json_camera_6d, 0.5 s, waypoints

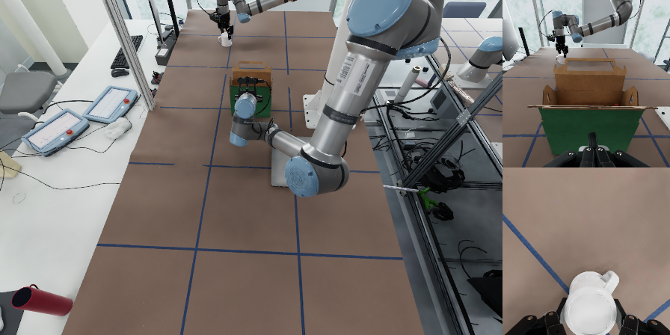R -177 -925 1835, 1 58 82, -70 -58 42, 68. L -8 -340 1245, 5 -38 92, 100 4 -4, 0. Camera 1013, -1 -58 -82
{"right": {"position": [-0.177, -0.925, 1.835], "rotation": [-0.714, 0.574, -0.401, -0.700, -0.580, 0.416], "gripper": 0.068}, "left": {"position": [-0.008, -0.340, 1.245], "rotation": [0.021, -0.923, -0.384, 0.998, 0.039, -0.040], "gripper": 0.000}}

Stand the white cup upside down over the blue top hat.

{"right": {"position": [-0.176, -0.928, 1.830], "rotation": [-0.714, 0.574, -0.401, -0.700, -0.580, 0.416], "gripper": 0.028}, "left": {"position": [-0.008, -0.341, 1.245], "rotation": [0.019, -0.924, -0.383, 0.998, 0.038, -0.041], "gripper": 0.000}}
